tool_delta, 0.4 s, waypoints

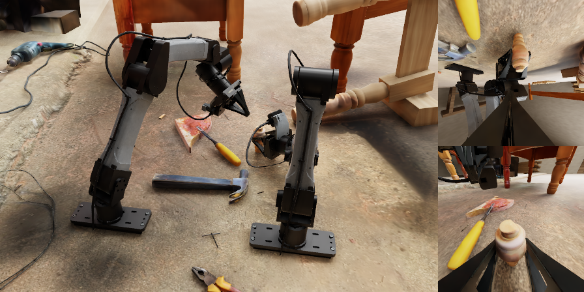R 124 638 972, -64 21 74, 76 1 65, 42. L 73 547 975, 67 62 -40, 54 -4 84, 0. Camera 697, -1 57 82, 100 1 0

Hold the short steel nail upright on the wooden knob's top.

R500500500500500500458 L545433506515573529511
